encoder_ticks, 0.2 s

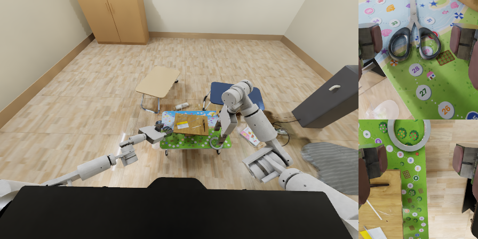R joints 139 -94 55 77 26 -118 -47, 500 -289 175, 0 0 -100, -100 7 0, 101. L joints -93 -79 144 -77 19 23 -37, 645 97 31, 63 -46 -63, -60 -80 -1, 102. Torso joints 39. Base. Camera 65 -3 962, 59 0 -80, 2 -100 2
3625,977,2671,2919,2348,706,1510,101,986,1149,3681,1175,2269,2304,1624,102,39,0,0,2048

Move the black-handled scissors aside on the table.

3625,977,2671,2919,2348,706,1510,101,985,1145,3679,1182,2270,2300,1624,102,39,0,0,2048
